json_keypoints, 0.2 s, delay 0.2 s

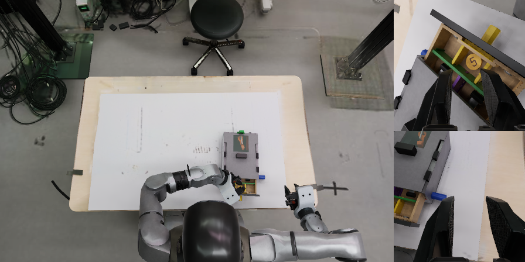R 168 -292 165, 80 13 -59, 17 -99 2, 29. L 180 -123 82, -14 -61 -78, -44 74 -50, 26. Camera 65 38 1115, 31 -1 -95, -1 -100 1
{"right": {"points": [72.7, -306.7, 236.4, 164.2, -267.6, 164.9, 172.4, -315.7, 165.7]}, "left": {"points": [197.0, -50.3, 175.4, 170.0, -106.2, 70.2, 190.3, -140.5, 93.3]}}

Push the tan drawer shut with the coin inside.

{"right": {"points": [72.6, -306.4, 236.2, 163.9, -266.8, 164.7, 172.2, -315.9, 165.4]}, "left": {"points": [198.2, -43.3, 188.1, 171.7, -100.0, 83.2, 191.5, -133.7, 106.2]}}
